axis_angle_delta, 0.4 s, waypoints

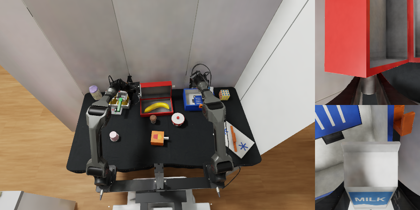R 530 -349 115, 20 -51 -84, 94 -14 31, 42. L 551 151 124, 49 -36 -80, -86 -5 -50, 16. Camera -199 -4 1042, 55 1 -83, -3 -100 -3

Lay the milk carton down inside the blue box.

right position: 0.0 -0.5 -2.5; rotation: 0.43 0.81 -0.39 0.2; gripper: 0.0
left position: 0.0 0.0 0.0; rotation: -0.37 0.08 0.92 0.4; gripper: 0.0
